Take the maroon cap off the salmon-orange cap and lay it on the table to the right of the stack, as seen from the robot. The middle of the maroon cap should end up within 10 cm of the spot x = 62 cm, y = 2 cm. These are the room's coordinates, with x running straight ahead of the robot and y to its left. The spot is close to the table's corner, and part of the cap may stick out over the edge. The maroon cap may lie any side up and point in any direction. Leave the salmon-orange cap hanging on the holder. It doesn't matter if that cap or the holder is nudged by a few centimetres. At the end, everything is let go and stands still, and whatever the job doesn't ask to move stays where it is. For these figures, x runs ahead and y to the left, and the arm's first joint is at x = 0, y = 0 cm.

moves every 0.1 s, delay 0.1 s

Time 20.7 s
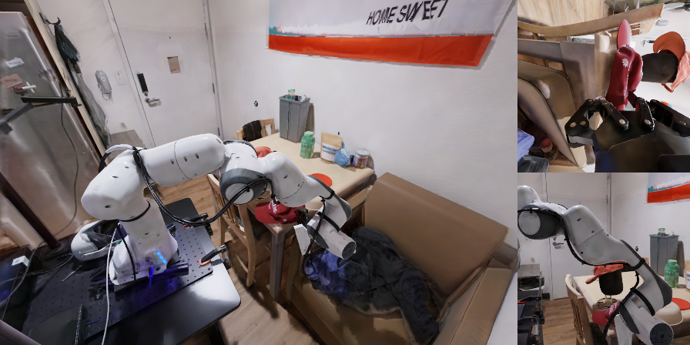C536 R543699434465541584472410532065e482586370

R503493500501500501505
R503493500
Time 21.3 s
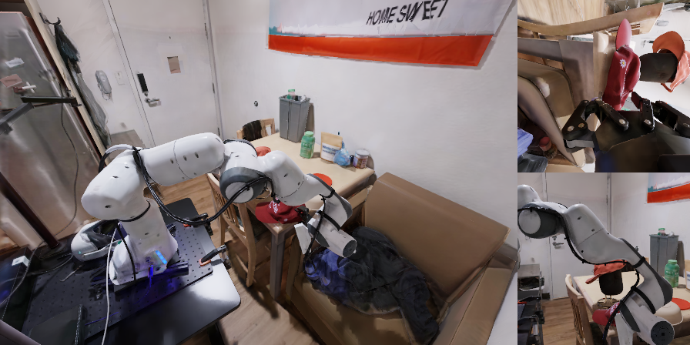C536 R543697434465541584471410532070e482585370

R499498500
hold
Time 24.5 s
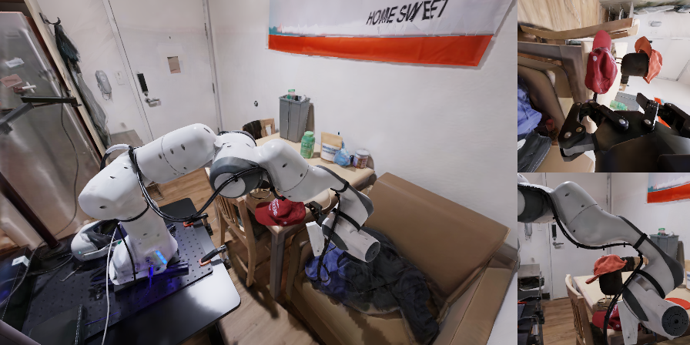C536 R550677418465540585473409531088e481574363

hold
hold
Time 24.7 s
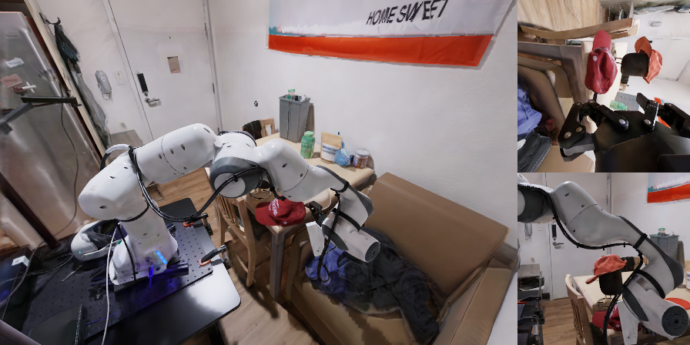C536 R550677418465540585473409531088e481574363

hold
hold
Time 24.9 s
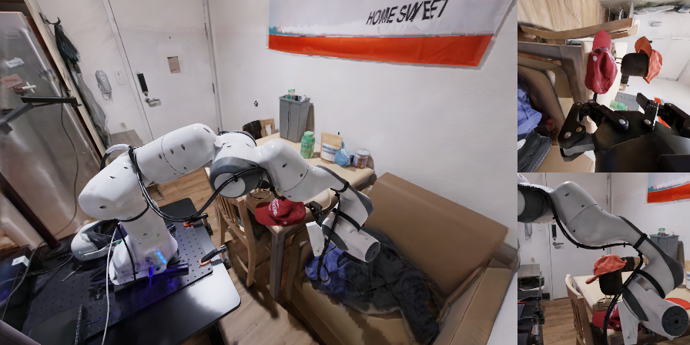C536 R550677418465540585473409531088e481574363

hold
hold
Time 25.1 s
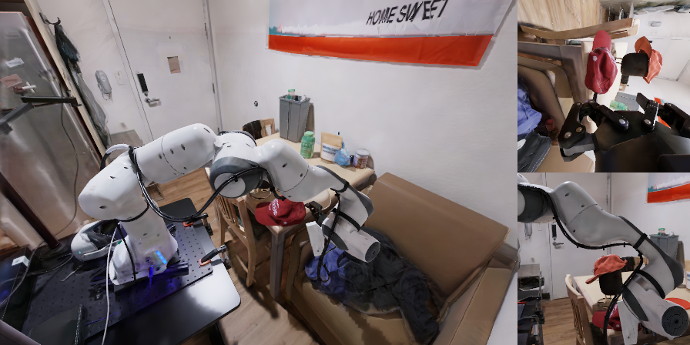C536 R550677418465540585473409531088e481574363

done
